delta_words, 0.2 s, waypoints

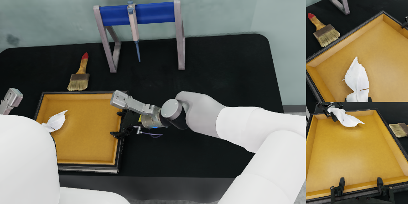R -235 813 412, -83 52 20, 24 0 97, 69. L -502 805 395, 39 81 44, 74 0 -67, 40. Camera 875, -12 85 51, 99 14 0

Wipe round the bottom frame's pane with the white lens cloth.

R right 1 down 4 near 3 tipaway 0 open 1 L left 2 down 3 near 33 ccw 2 tipleft 1 close 7
